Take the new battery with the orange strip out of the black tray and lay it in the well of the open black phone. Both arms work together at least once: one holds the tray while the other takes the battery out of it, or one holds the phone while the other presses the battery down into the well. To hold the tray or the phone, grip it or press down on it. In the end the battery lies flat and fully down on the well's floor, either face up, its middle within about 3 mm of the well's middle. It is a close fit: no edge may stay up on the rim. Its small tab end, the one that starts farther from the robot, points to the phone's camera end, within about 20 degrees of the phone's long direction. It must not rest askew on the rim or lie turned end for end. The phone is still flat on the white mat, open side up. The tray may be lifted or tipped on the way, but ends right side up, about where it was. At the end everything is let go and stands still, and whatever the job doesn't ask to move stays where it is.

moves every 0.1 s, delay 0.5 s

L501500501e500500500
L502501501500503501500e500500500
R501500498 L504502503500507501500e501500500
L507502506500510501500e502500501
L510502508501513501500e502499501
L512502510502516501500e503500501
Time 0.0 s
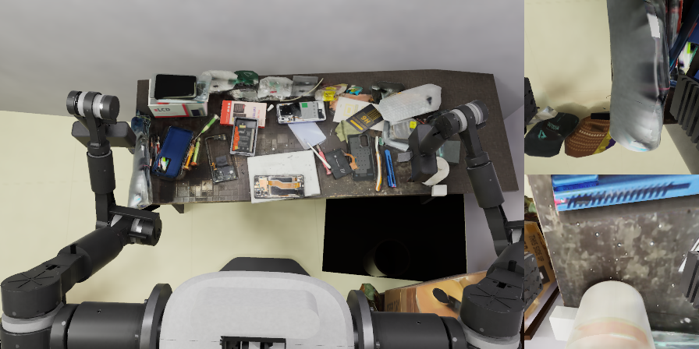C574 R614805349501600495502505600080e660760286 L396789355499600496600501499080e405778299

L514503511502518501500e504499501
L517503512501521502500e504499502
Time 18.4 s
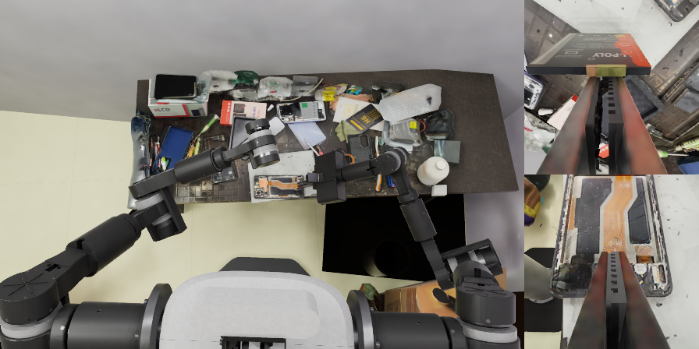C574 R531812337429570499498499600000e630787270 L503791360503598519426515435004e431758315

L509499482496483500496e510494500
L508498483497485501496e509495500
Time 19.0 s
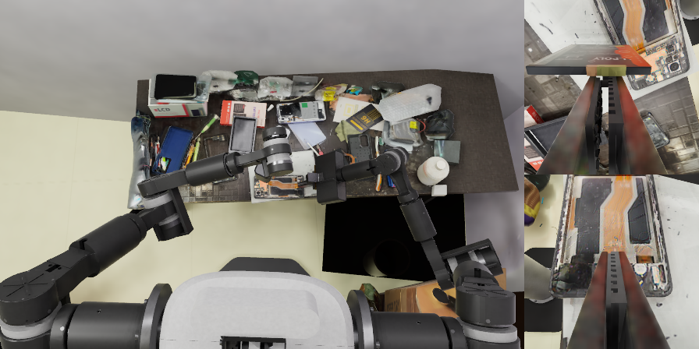C574 R531812337429570499498499600000e630787270 L509791347499600509461508408004e437755315

L505499490499490501496e505497500
L503499491499492501496e504497500
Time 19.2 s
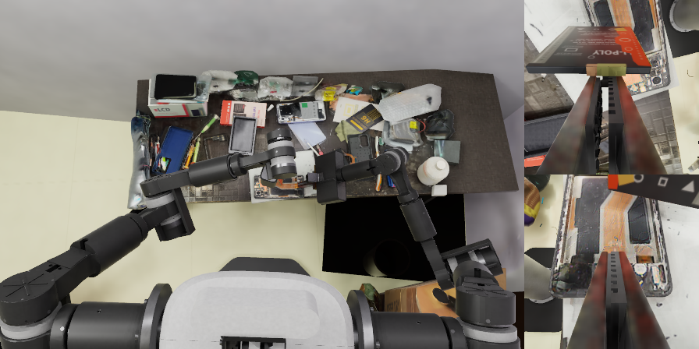C574 R531812337429570499498499600000e630787270 L511791343497600506473505404004e439754315

L502499493499494501496e504498500
L501499496500495501496e503498500
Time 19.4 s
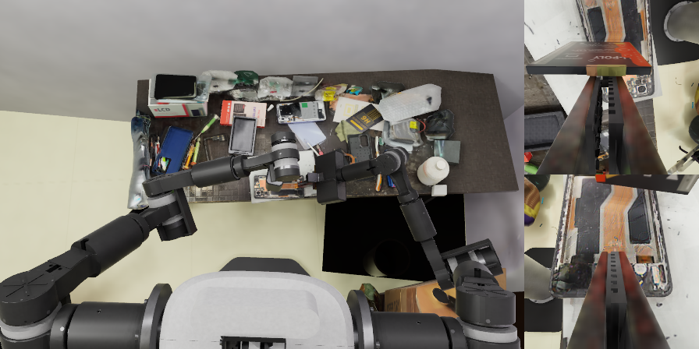C574 R531812337429570499498499600000e630787270 L512791340495600504483503401004e440753315

L501499498e502499500
Le501499500
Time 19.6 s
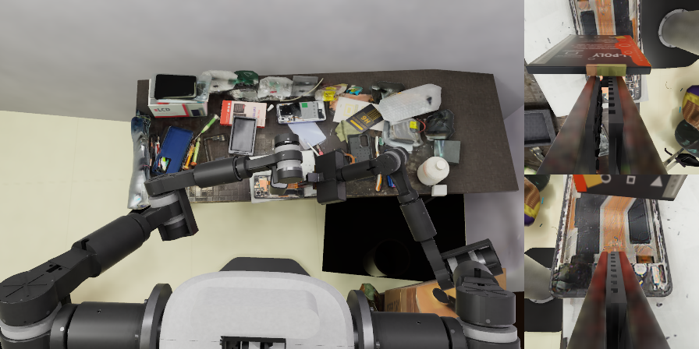C574 R531812337429570499498499600000e630787270 L513790337494600502492502400004e442752315

hold
hold
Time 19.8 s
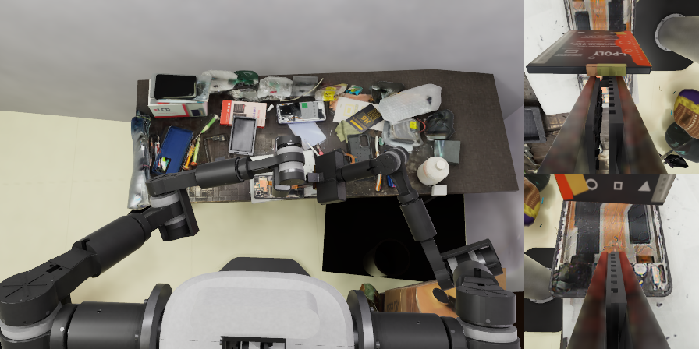C574 R531812337429570499498499600000e630787270 L513790335493600501498501400004e442751315

hold
hold
